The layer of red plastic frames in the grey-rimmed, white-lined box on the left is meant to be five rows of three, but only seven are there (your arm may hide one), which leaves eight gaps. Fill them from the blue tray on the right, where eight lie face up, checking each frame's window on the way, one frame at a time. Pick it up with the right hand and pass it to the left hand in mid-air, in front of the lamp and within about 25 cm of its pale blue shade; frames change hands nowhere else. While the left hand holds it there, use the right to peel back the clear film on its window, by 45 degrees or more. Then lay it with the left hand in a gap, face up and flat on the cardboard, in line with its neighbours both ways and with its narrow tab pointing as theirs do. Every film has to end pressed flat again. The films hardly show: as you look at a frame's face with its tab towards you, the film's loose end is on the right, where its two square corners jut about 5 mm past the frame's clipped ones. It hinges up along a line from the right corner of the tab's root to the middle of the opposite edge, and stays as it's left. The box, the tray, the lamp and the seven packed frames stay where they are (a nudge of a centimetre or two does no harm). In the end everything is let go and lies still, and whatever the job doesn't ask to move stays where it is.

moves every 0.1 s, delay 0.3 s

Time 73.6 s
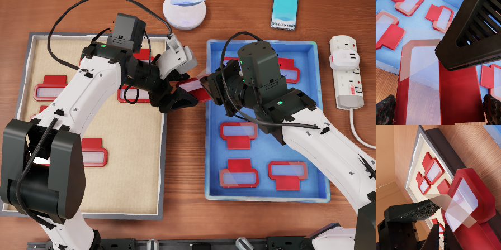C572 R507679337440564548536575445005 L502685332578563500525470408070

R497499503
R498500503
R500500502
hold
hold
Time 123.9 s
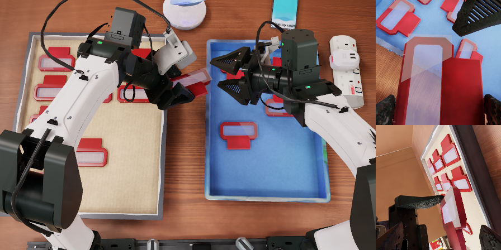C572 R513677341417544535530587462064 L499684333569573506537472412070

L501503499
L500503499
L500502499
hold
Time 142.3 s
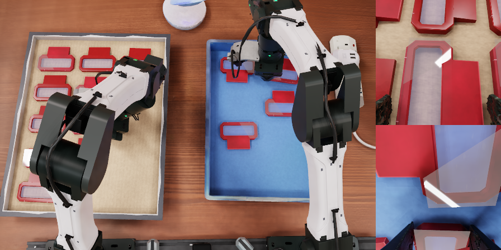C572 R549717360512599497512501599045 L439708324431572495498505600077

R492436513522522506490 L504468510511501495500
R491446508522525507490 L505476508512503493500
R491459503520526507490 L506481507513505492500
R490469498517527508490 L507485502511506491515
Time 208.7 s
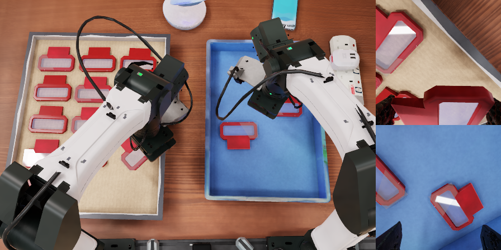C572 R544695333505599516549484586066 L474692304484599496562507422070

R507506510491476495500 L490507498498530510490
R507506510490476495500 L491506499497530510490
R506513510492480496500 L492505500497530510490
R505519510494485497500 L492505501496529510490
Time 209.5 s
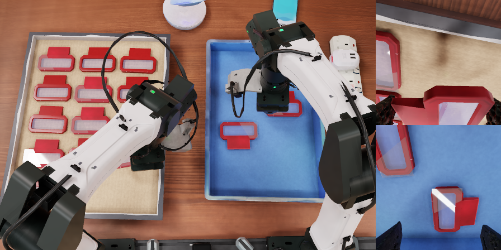C572 R545699333509600499503501600066 L471697301471596501511504401070

R507521501497501497500 L495510501499508506490
R508520500497502497500 L495509501499507505490
R508517500497502497500 L495511500498505505490
R507515501498502498500 L495513500499503505490
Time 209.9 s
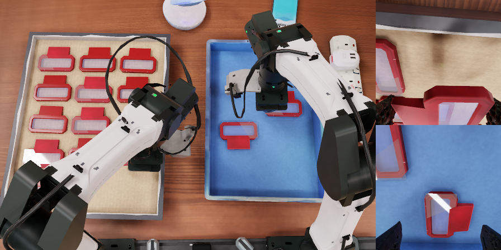C572 R544701334509600501499499600066 L470699301469595503501504400070

R507514501498502498500 L495514500499502505490
R507513501497502498500 L494512499498502505490
R507512501497502498500 L495509499498502505490
R507512501498502498500 L495508500499502505490
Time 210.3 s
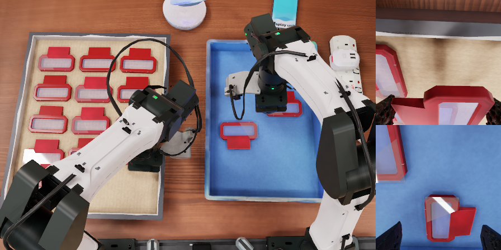C572 R545703334509600501499499600066 L470700301470595504497504400070

R507511501498502498500 L495507500499502505490
R506509501498502498500 L495507500499502505490
R504506500 L495507500499502505490
R502502501 L496506500499501504490
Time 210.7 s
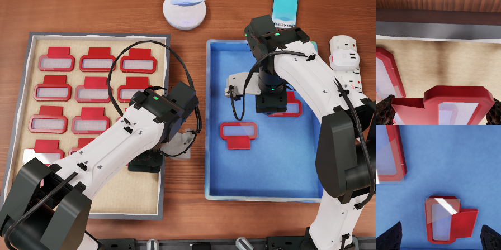C572 R545705334510600500500500600066 L470701301469595504497503400070

L498503500
hold
hold
hold
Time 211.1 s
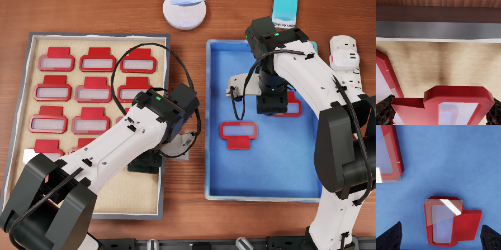C572 R546707334511599498500502600066 L469703301466594503496502400070

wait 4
R499499502
R499499502
R501504501 L500503500
R503509500 L500506500
R505516499 L499510499
R505521494498500500500 L499510499
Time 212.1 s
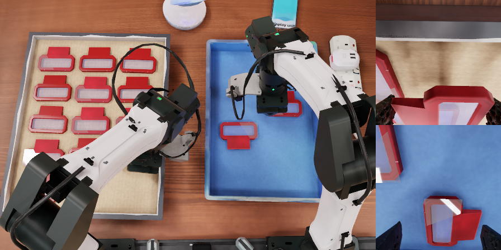C572 R546707334511599498501502600066 L469703301465594504496502400070

R505523490497500499500 L499509499
R504520489497500499500 L499508499
R504517490497500499500 L499506499
R504514491497499499500 L499504499
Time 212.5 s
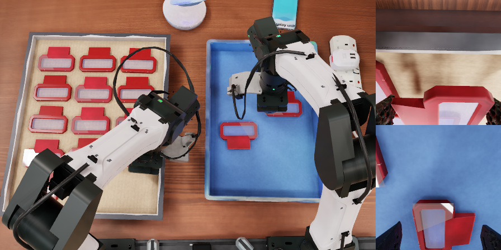C572 R547710337510599501502499600066 L469706301465594504496502400070

R503513492497499499500 L499504500
R503514492 L500505500
R502515492 L499506499
R503514491497499499500 L499505499
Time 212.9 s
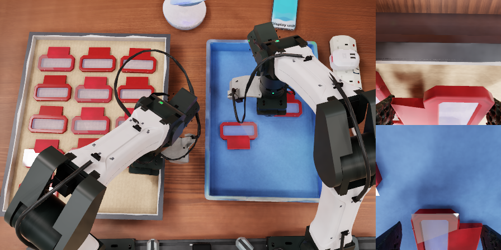C572 R548713336510599501503499600066 L469708301465594504496502400070

R503510491497499499500 L499502499
R502507491
R502506492
R502506492
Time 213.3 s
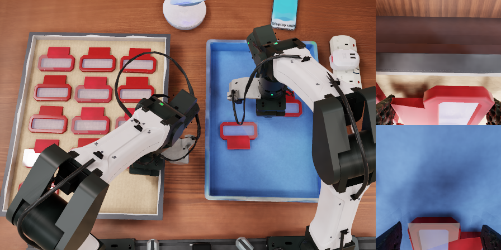C572 R548716336511599501503499600066 L469710301465594503496502400070

R502506492
R502505493
R501503496
hold
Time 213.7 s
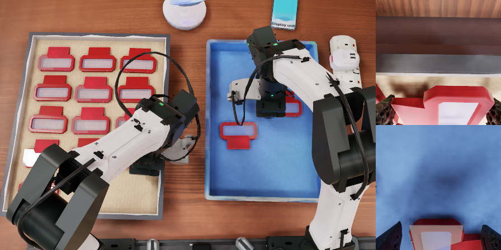C572 R548717335511599500503500600066 L469710301465594503496502400070

R500501498
hold
R500501498
R500501498
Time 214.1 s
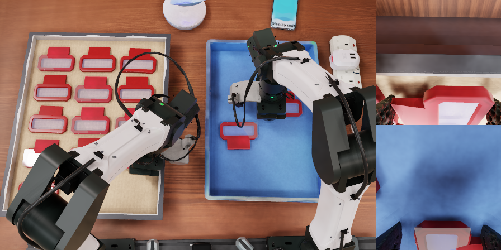C572 R548717334511599499503501600066 L468710301465594503496502400070

R500501498
R500501498
R500501498
R500501498
R500501498
R500501498500500500465 L500500500499500500514
R500501498500500500465 L500500500499500500509
R500501496498500500483 L501500501500500500505
R500500496498500501486 L502500501
R499500497499500501486
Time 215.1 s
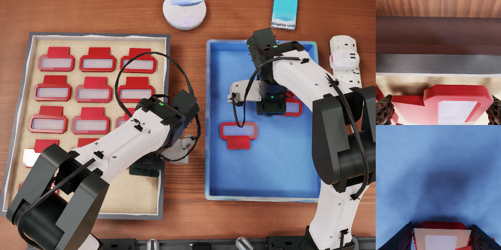C572 R549718335512599501502499600047 L468710301465594503496502400077

R499500497499500501486
R499500497
R498489503503500502490 L504491505503500497500
R496479510507500503490 L507482510506500495500
R495469512507501503490 L508475511507500494500
R495459515509501503490 L508469511508500494500
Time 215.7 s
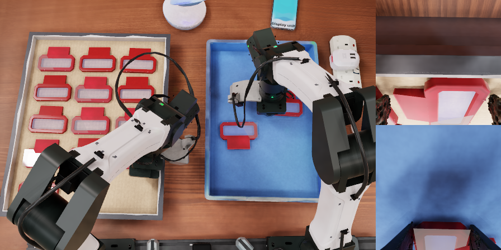C572 R549718335512599500502499600046 L468710300465594503496502400079

R493445520513507504490 L507464509506500495500
R491434525518513505490 L505461507505500496500
R490438525521519506490 L505466507507497495500
R490449523521523507490 L505472507510493494500
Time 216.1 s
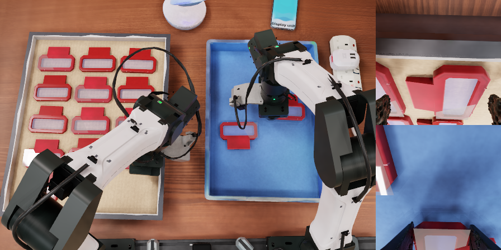C572 R549715332513599497502503600046 L469706302467594506496504400079

R489463519520526508490 L504480506513487493500
R488472516519527508490 L504485505515482492500
R488477513518528509490 L503487505517478490513
R487480509516528510490 L501491503517476490513
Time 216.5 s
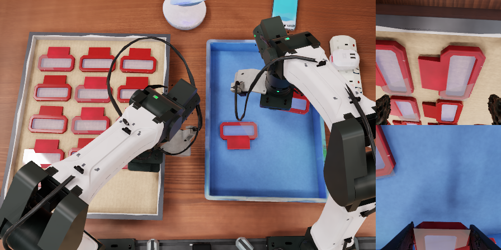C572 R549702335510599507518491598046 L470698303469595508498508400079

R485479509517527510490 L499493501515476490506
R483478509517527511490 L499494501515475490500
R482477509517527512490 L499493502515475490500
R482477509516528512490 L499493502514475489500
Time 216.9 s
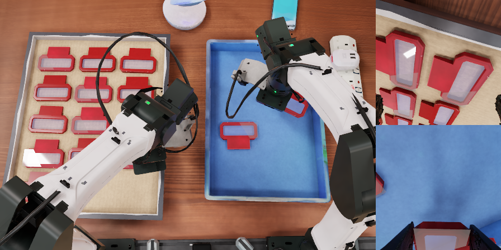C572 R548700337508598518547480586046 L472696305475595518522524405091

R481477509516527513490 L498493504514475489500
R480476509516527513490 L498493504514475488500
R480475509516527513490 L498493505514475488500
R480475509516527514490 L497492505513475487500
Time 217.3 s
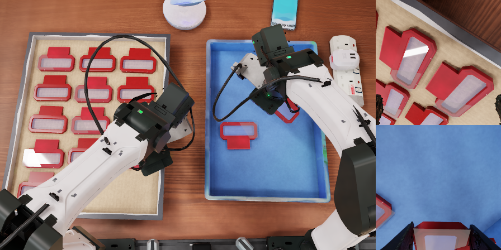C572 R545699337506596526566477572046 L473696307480595525542531415091

R479475509516527515490 L497492506513475487500
R480474509516528515490 L497492507512474486500
R479473509515528515490 L497492507512475485500
R479473509515528516490 L497492508512475485500
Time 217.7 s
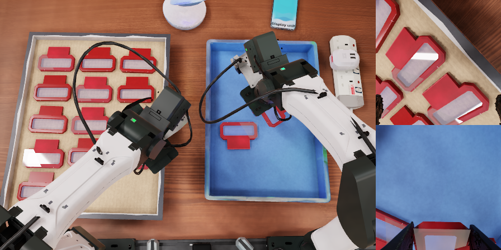C572 R540698337503594534583479551045 L475695309486593533564534431091

R479473510516527516490 L498491508511475484500
R480472509516527517490 L498491508510475483500
R480472509515527517490 L498492508510476483500
R480471509515527518490 L499492508509476482500
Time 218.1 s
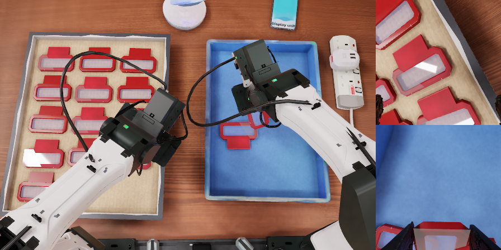C572 R534696337500590543596488525045 L476694313491591542584529454091

R479471509515527519490 L500492508508477481500
R480471508514526520490 L500492508508477480500
R480470508514526520490 L500492508508478480500
R481470508514526521490 L500492507507478480500
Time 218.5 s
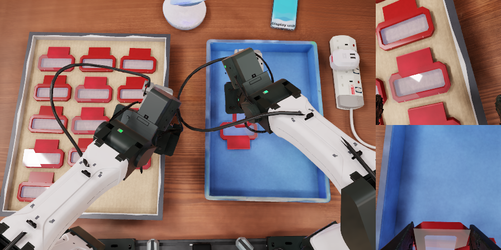C572 R529694337499587549600499504045 L477692317496588548595519474091

R481470508514526522490 L501493507506479479500
R483471508514525522490 L501492507506479478500
R483471508514525522490 L501492507506479478500
R484471507513524523490 L500492507506479478500
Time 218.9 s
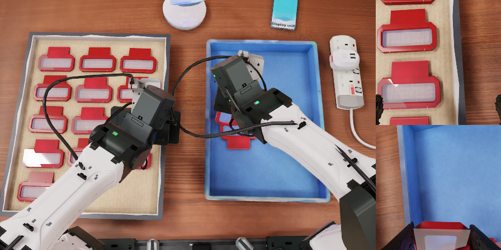C572 R524692337497582557596518480045 L478691321502583555600499498091

R485470507513524524490 L500493507505480477500
R486470507513523524490 L499493506505480477500
R487470507513523525490 L500493505504481476500
R488471507512522525490 L501493505504482476500
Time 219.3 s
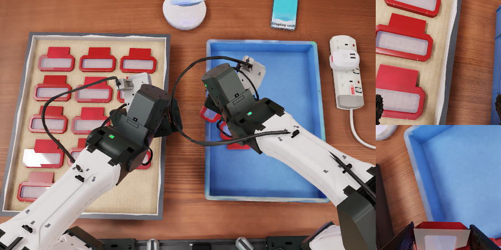C572 R520691337495578563587534464045 L479689325507579561597481514091

R489472506512522526490 L503493505503482475500
R489472506512521526490 L505493504503483475500
R490472505511521526490 L508493504502483475500
R491472506511520527490 L510494503502483475500
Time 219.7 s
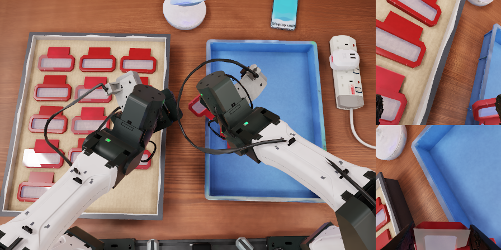C572 R517690337493572569569554452045 L480688328513574566586459529091

R492471506511520528490 L514495503501484474500
R493472505511519528490 L517499501500485474500
R494473504510518527490 L519502500499485474500
R495474504510517526490 L519505499498486475500
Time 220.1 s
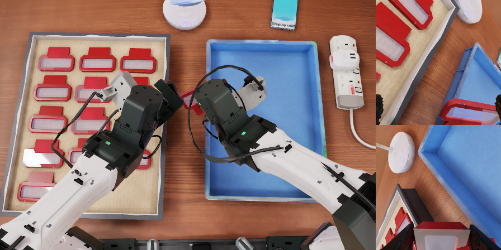C572 R515690337491566575546570445045 L483685332519567572567438540091

R495474505509513521490 L516505499497486475500
R496474505507510515490 L514504500497485475500
R496474505507506510490 L511504500497485475500
R495473505507504508490 L508504499497486475500
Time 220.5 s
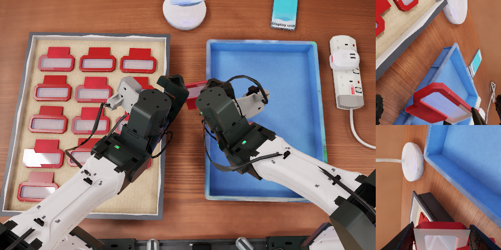C572 R514690337489560580521580443045 L490684333527559576543422546091

R495474505507503507490 L505506502497487477500
R495473505507503506490 L504508504496489480500
R495477504506503505490 L502509502496492486500
R496484504505502503490 L500509502497494492500
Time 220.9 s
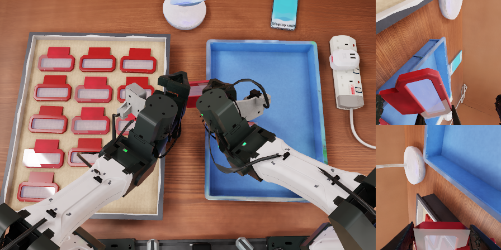C572 R514689337489559580513581443046 L495683334533551579515414549091

R497488505504501502490 L501507503498497496500
R497491504 L501507504499498498500
R497493503 L501505506
R498495502 L501501505
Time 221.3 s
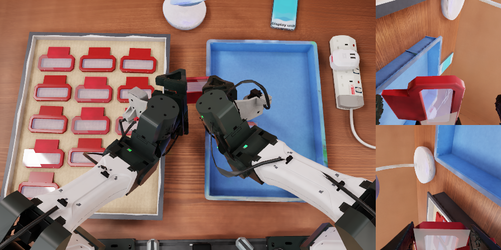C572 R514685337489554583509584446046 L496685336534549580499415552091

R499498500 L502500504
L502497505
L502496505
L502494505
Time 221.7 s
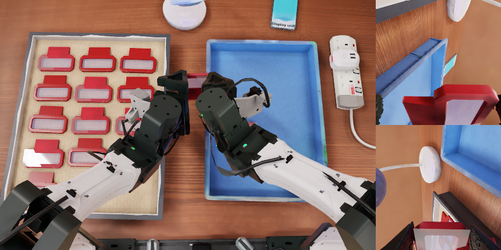C572 R513683338489553584507585448046 L497688337533550580499416554091

L502493504
L502493504
L502493504
L502493504
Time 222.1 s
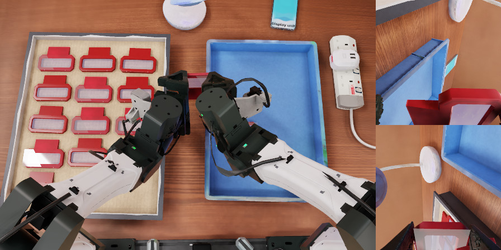C572 R513683338489553584507585448046 L497689337533550580499416554091

L502493504
L501494503
L500496502
L500498501
L500498501
L500498501
hold
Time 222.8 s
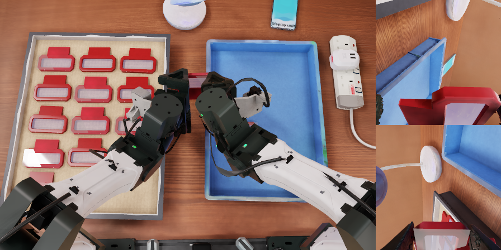C572 R513683338488552584508585448046 L498688338534549580498415553091

hold
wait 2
L499500500500500500464
L499500500500500500464
L499501500499500500484
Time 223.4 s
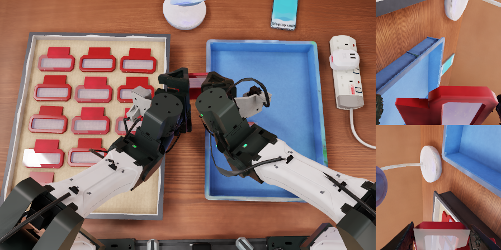C572 R513683338488552584508585448045 L498687338534549580497415553091

L499502499499500500486
L499501499499500500486
L499501499499500500486
R502500500499500500519
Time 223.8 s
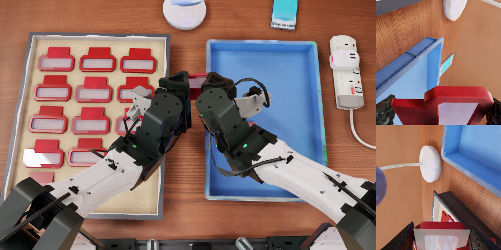C572 R513683338488553584508585448046 L498687338534548581497415552070

R504500499499500500519
R512498497499500500514
R520498494 L502498500
R524501493499498499500 L501498500494501499490
R525503495499496499500 L501499500487501499490
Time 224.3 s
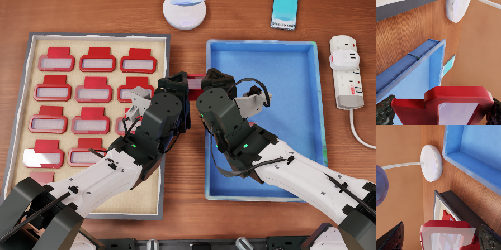C572 R513682338488552585507585449063 L497688338533550580497416553070

R516505496500491499500 L502493501483502496490
R508504498500488499500 L505486503483502493490
R502504498500485498500 L505485503481502492490
R500503498500484498500 L506486503480503492490
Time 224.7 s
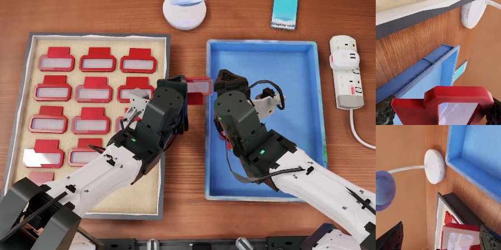C572 R519680336485550585507586450064 L495692337530561573500423564070

R499501497501483499500 L506490503479503492490
R498499496501483499500 L506497502478503493490
R498499496501482499500 L505502501476504494490
R497499496501482500500 L505501501476504494490
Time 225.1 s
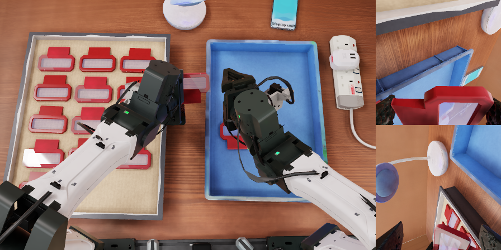C572 R521678336474548584512588454064 L494688338532576556497441581070

R497499496501482500500 L506500502477504494490
R496500495501482500500 L506500502477504494490
R493501496502482500500 L506501502477504494490
R490503497502482500500 L506501502477505494490
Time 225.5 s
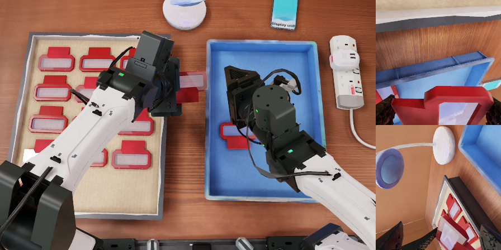C572 R521675336460545580518590459064 L493688337535589529496471596070

R488507497501483500500 L507502502478505494490
R488511499500484500500 L507502502481505494490
R490514500498487499500 L507503502486505494490
R493513501498491499500 L508504500489505495490
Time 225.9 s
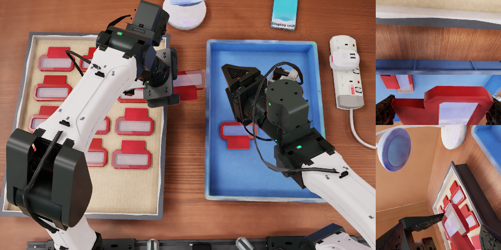C572 R519672336448540576522592467064 L492687337537593505496496600070

R494509502498493499500 L510504498490505496490
R497507503498496500500 L511505497493505497490
R499506504498497500500 L512506497496505497490
R501505505 L511506495498505498490
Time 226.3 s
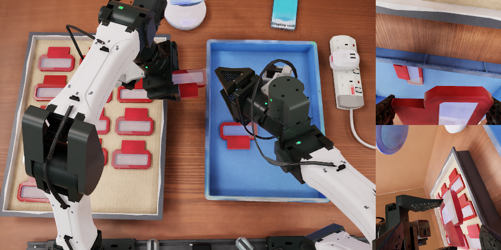C572 R516674336440539569526592470064 L493687337540591489498513599070

R501505506 L509506496498504499490
R501505506 L508506496498504499490
R500501505 L507506496498503499490
R500498504 L507507496498503499490
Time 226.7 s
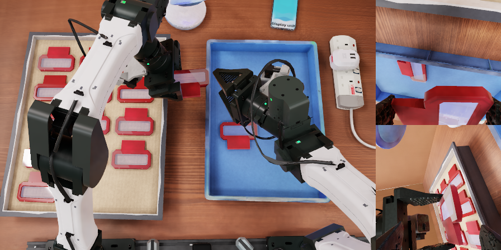C572 R515675335438540567527592470064 L494687337542590486500516599070

R500498502 L507507496498503499490
L506508496498503499490
L505507496498503500490
L503506497
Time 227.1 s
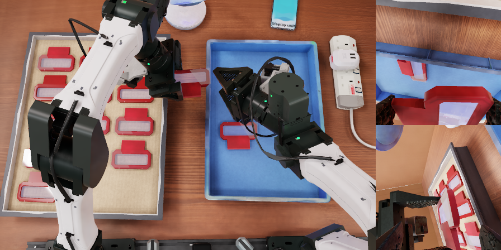C572 R515676336437540567527592470064 L495686337542590485500516599070

L502503498
hold
hold
hold
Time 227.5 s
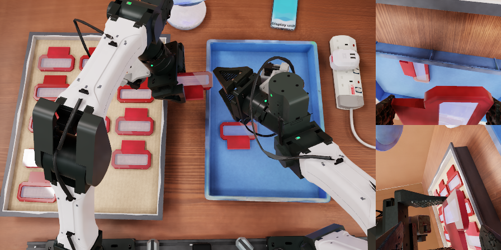C572 R515676336437540567527591470064 L496688336542589483503517598070

R499500500500500500506 L502500498
R498500499500500500506 L505500497500501500490
R498500499 L505500497
R497500499 L505500496500502500490
R496500498 L505500496
R496500498 L504500497
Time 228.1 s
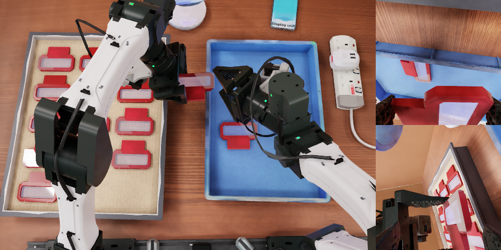C572 R515676336437540567527591470069 L497688335541589483504517598070

R497499499 L503500498
R498500499
R497500499
R497500499
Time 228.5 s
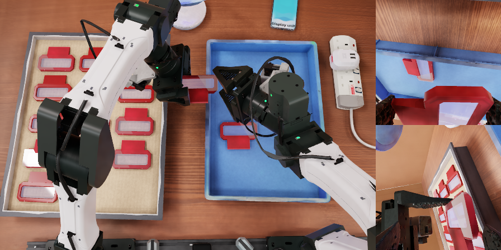C572 R515676336437540566527591470069 L499688334541589482506517598070

R498500499
R497500498
R498500498
R499500499
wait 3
